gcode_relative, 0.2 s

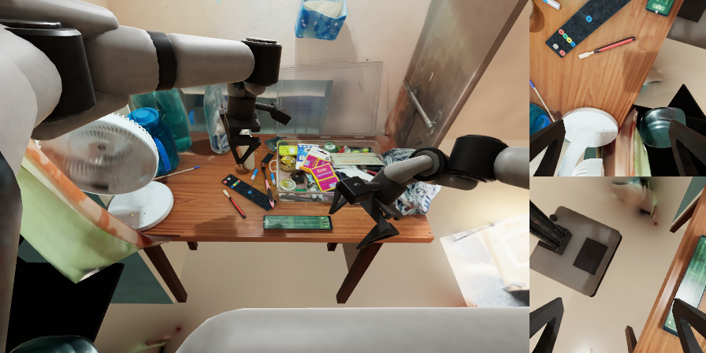R 366 -111 163, -24 52 -82, 91 42 0, 89. L 537 123 231, -5 16 -99, -96 -27 1, 84. Base. Camera 65 61 619, 70 -1 -72, -1 -100 0

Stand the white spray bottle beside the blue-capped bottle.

T1 G91 G1 X0.0 Y0.0 Z0.0 A0.0 B0.0 C0.0 S89.2
M100 (base) 10.0 -1.2 0.0
